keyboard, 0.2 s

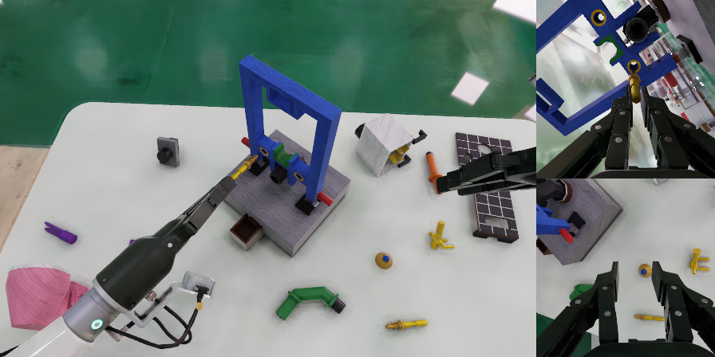R 256 425 220, -37 89 26, 93 37 4, 34. L -85 491 262, 67 -1 75, -42 82 38, 9. Camera 651, -3 87 49, 100 3 0

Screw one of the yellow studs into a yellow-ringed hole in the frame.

R> d4 f3 w1 e2 L> d2 f1 w4 x9
